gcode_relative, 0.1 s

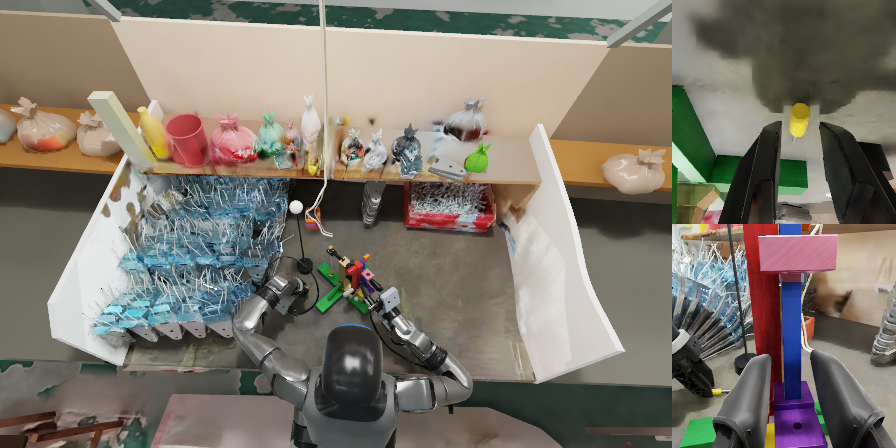R 302 -29 173, 76 65 7, 65 -76 -1, 24. L 329 170 21, 32 -21 -92, 56 83 0, 23. Camera -134 31 1120, 56 4 -83, 7 -100 1

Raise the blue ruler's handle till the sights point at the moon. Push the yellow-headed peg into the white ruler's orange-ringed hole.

T1 G91 G1 X0.1 Y-0.1 Z-0.5 A0.0 B-0.2 C0.1 S0.0
T2 G91 G1 X0.3 Y0.1 Z-0.8 A0.0 B0.0 C0.0 S0.0
